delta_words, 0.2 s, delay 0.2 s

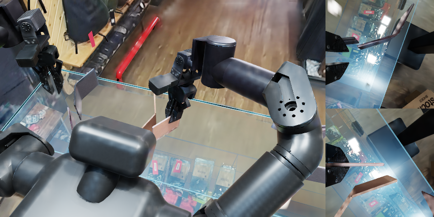R 30 728 529, -21 97 -15, -60 0 80, 5. L -384 682 625, 1 98 -20, -100 0 -6, 19. Camera 852, 0 78 62, 100 0 0

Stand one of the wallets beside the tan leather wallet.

R left 33 down 35 away 1 ccw 16 close 5 L right 0 open 1
